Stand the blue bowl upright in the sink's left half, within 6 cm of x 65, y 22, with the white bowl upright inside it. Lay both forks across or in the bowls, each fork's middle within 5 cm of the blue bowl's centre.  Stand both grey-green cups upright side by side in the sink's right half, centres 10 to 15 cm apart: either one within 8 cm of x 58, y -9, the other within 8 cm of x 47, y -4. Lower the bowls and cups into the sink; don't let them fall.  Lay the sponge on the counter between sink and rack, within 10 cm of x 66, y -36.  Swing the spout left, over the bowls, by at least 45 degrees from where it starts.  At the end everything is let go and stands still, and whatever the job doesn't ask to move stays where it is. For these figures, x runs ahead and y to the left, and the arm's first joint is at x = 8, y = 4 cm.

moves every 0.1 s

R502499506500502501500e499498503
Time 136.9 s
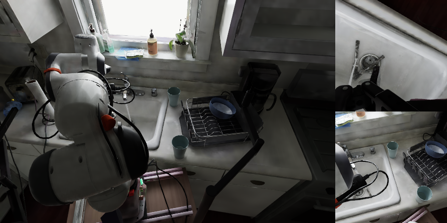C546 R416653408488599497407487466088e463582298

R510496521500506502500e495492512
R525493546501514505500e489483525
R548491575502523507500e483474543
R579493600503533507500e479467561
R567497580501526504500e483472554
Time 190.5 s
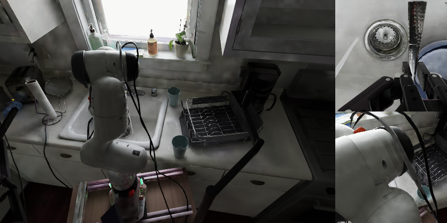C546 R405732457500599513400500500016e449583387

R467521536499503500490
R466521537499503500490
R464522540499503500490
R468519534
R469520533499503499490e480529527
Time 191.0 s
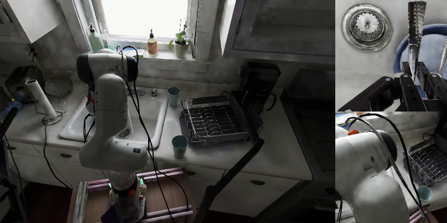C546 R395738467500599511400500503016e445591398

R470520532499503499490e479529526
R472525529499503499490
R475528524499503500490
R480527517
R486526512
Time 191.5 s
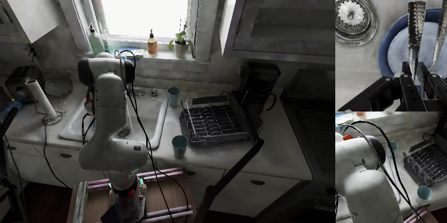C546 R389746474501599511400500505016e441600405

R490523509
R491520507
R491517507
R491514506
R491513507
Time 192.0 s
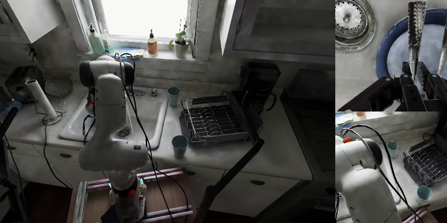C546 R389752475502600509400501506016e439604408

R491512506
R490512507
R490510506
R490508506
R490505506
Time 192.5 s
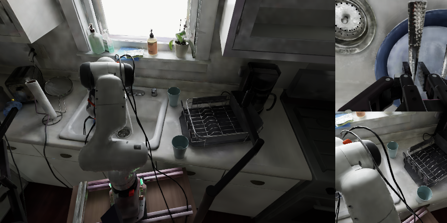C546 R389755475502600509400502506016e438606409

R490504506
R491503506
R491502506
R492503505
R494502503
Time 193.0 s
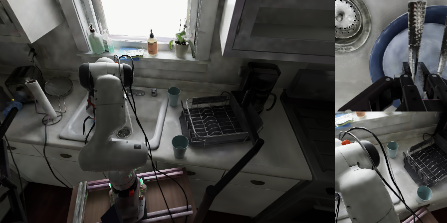C546 R387755476501599510400501506016e437607410

R497501502
hold
hold
hold
hold
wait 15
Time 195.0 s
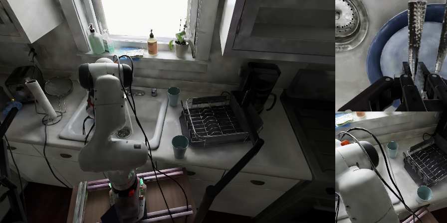C546 R386756477501599511400500506016e437608410

R500500499500500500514
R500500499500500500512
R500500499500500500512
hold
hold
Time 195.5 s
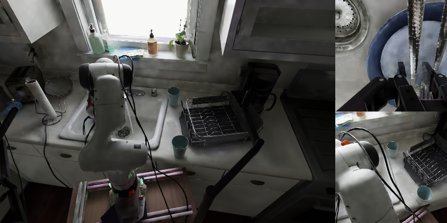C546 R387756477501599511400500506029e437607410

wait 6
R500486499
R500473499
R507455493500500500510
R516441486499501500510
R527443477498502499507
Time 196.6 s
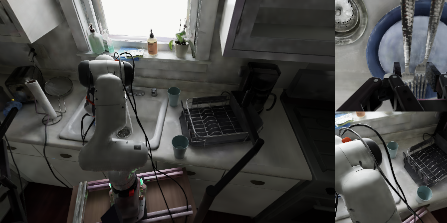C546 R386746477499599512400498507039e440602406

R533450471498503499500
R535461466497503499500
R534469464497502499500
R532472466497502500500
R531473468498502500500
